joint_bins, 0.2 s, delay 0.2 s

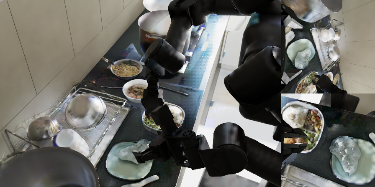R joints -83 -3 108 -97 -35 68 39, 347 69 80, 0 0 -100, 92 38 0, 16. L joints 52 9 41 -159 22 48 -32, 263 320 214, 79 -24 -56, -28 -96 0, 107. Camera 9 846 913, 34 -68 -64, -90 -45 -1

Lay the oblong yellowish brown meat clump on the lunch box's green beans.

135 126 125 128 142 131 135 36 128 128 128 128 128 128 128 255
